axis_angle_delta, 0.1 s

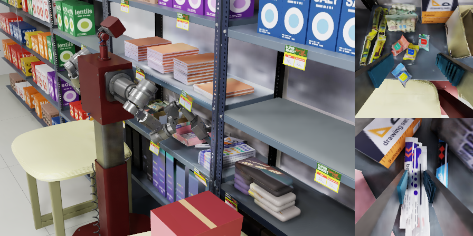R 510 -224 31, 49 -35 -80, -59 -81 0, 27. L 367 400 142, 56 1 -83, 5 -100 2, 74. Camera -848 -1966 1091, 50 78 -38, 84 -54 0

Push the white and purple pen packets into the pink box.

right position: -0.7 -0.3 1.0; rotation: -0.56 -0.58 0.59 1.7; gripper: 2.1
left position: 0.0 0.0 0.0; rotation: 0.33 0.77 -0.54 0.1
